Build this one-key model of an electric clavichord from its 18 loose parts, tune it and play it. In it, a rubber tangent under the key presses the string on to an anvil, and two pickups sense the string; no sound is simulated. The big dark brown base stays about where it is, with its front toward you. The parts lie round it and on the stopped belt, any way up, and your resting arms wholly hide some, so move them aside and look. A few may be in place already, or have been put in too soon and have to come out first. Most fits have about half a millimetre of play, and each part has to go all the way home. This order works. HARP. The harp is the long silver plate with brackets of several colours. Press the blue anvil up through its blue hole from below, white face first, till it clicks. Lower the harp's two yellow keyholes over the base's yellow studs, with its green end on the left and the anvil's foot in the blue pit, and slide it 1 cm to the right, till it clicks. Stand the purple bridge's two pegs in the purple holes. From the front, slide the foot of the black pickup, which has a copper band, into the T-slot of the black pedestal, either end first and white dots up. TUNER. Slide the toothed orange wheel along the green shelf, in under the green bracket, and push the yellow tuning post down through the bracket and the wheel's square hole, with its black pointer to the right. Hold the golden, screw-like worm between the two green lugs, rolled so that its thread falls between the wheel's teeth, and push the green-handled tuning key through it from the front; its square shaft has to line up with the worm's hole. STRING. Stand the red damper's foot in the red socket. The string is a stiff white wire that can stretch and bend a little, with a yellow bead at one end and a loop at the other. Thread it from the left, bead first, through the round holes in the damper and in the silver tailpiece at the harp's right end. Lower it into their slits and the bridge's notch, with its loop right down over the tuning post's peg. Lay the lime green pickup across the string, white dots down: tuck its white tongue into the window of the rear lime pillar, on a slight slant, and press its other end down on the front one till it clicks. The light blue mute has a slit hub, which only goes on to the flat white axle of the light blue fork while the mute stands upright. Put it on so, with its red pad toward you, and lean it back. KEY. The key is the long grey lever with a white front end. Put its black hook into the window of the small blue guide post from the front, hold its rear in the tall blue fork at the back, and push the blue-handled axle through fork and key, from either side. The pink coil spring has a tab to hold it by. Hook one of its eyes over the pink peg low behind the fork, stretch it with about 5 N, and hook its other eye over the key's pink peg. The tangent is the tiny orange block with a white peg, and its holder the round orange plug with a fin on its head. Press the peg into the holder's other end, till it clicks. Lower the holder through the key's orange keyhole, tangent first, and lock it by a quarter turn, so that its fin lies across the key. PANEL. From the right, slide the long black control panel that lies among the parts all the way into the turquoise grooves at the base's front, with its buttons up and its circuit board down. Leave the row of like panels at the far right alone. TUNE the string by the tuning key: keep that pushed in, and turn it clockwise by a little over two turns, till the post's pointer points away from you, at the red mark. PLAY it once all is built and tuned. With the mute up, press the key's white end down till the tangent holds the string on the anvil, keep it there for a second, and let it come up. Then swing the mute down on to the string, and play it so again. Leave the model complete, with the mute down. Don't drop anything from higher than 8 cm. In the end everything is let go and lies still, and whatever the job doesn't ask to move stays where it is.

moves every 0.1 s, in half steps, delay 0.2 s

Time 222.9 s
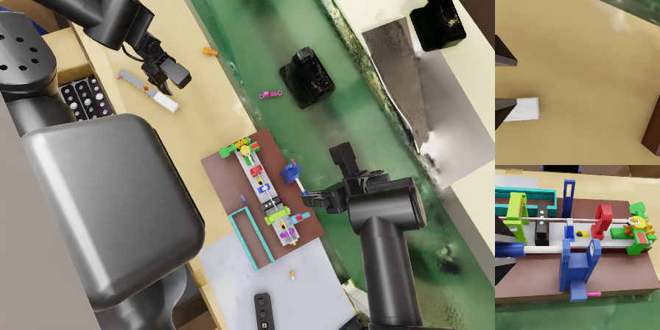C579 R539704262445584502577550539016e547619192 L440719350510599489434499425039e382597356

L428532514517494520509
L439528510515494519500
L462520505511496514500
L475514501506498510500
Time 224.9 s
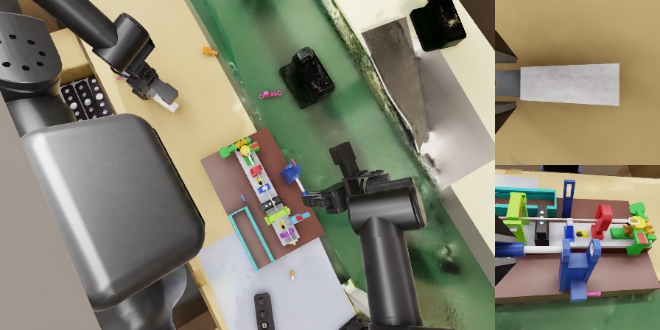C579 R539704262445584502577550539016e547619192 L418738356489599508440500420040e391607360

L501504498500500500473
L501502498500500500473
L501500498500500500483
L501500498500500500489
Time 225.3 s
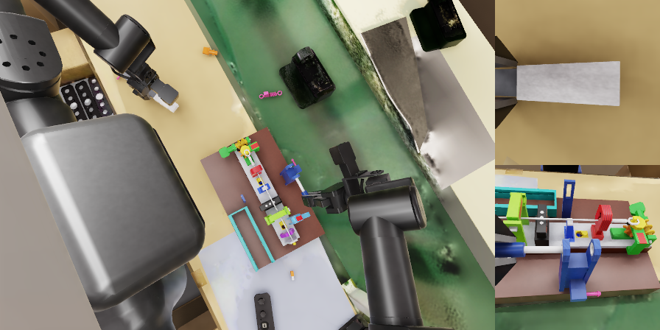C579 R539704262445584502577550539016e547619192 L418739356489599508441500420029e392607360

L500500500500500500489
L500500500500500500489
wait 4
L500484500
L500466500
L510444494501508498490
L522430487503516499490
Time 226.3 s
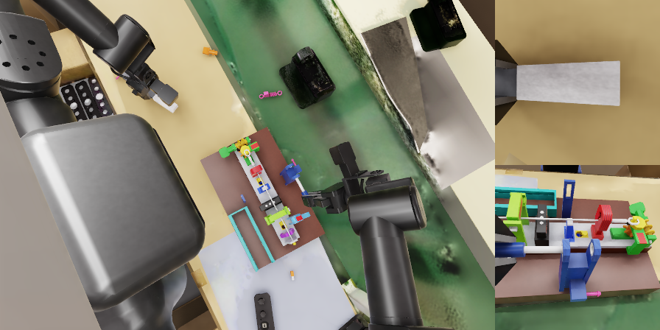C579 R539704262445584502577550539016e547619192 L417737355489599507440499420026e390606360

L535418470504528497490
L546412462504538497490
L542410452503540499490
L540412451503540499490
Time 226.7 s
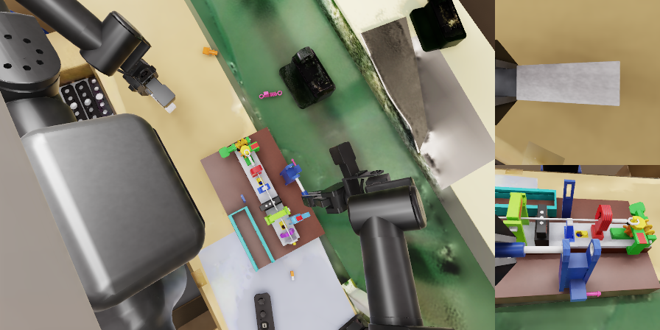C579 R539704262445584502577550539016e547619192 L422723352490599512428501431026e384600357

L539414448503542499490
L539418448503542499490
L544436439502542501490
L551452434502542501490
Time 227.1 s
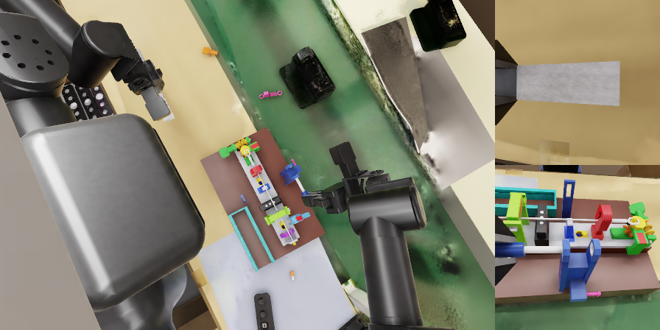C579 R539704262445584502577550539016e547619192 L432705343496598518410504457026e381596356

L562476421499544502490
L565492418501542503490
L571502417502542501490
L573506416500544500490
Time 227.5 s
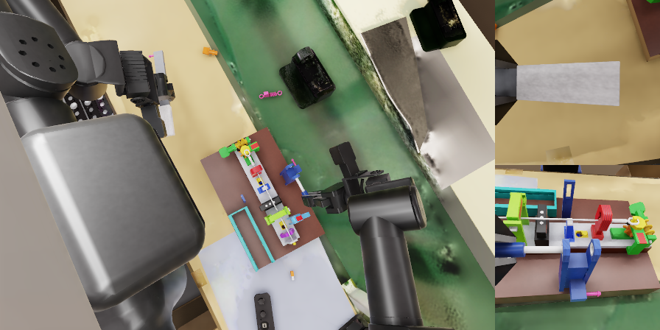C579 R539704262445584502577550539016e547619192 L444695330501598521401504487026e387603358

L577506418501544498490
L581502422504544497490
L582500420504544497490
L584498421504544497490
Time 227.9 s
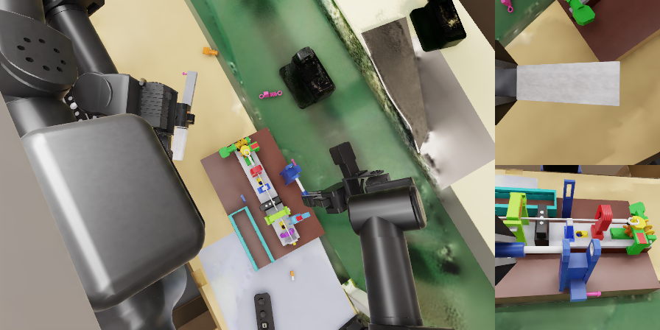C579 R539704262445584502577550539016e547619192 L458696314507597522402503518026e402622359

L586498422504542497490
L585496424504542496490
L585496424504544496490e598538469
L585498424504544496490
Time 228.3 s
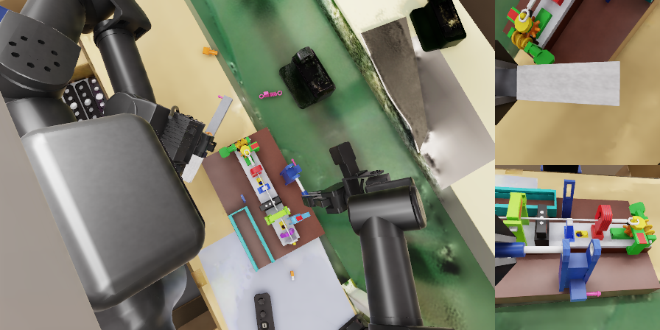C579 R539704262445584502577550539016e547619192 L473696298513597521412502547026e421635356

L587502425504542496490
L585504424504542497490
L579506430504540497490
L573506438504536496490e595480467
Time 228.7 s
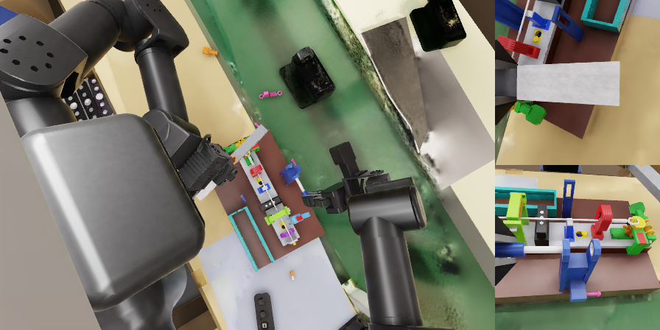C579 R539704262445584502577550539016e547619192 L488698282520596518431501572026e441641349

L560504452504528496490e580474473
L549502464504524496490
L532502476504516497490
L521502484503508499490
